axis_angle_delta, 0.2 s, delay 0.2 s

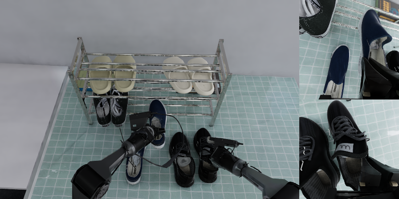R 266 -192 84, 29 -19 -94, -21 -97 13, 10. L 371 109 149, 56 -8 -83, 10 -98 16, 9. Camera -191 85 1126, 60 3 -80, 4 -100 0

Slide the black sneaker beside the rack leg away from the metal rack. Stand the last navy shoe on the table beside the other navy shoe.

right position: -1.7 -0.1 -0.7; rotation: -0.91 -0.07 0.40 0.7; gripper: 0.0
left position: -7.0 0.1 -1.3; rotation: 0.82 0.51 0.27 0.8; gripper: 0.0
